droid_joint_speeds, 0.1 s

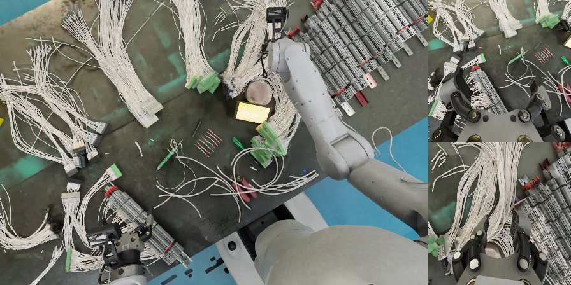R joints -47 -88 92 -64 -99 29 64, 601 -353 116, 48 -37 -80, -53 -84 7, 46. L joints 108 -80 -124 -134 50 -31 -61, 359 344 254, 79 -22 -56, -28 -96 -2, 121. Camera 345 65 921, 8 -5 -100, -53 -85 0

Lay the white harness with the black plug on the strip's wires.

[0.20, -0.01, 0.03, 0.35, -0.03, 0.14, -0.07, 0.63, 0.00, 0.00, 0.00, 0.00, 0.00, 0.00, 0.00, 0.00]
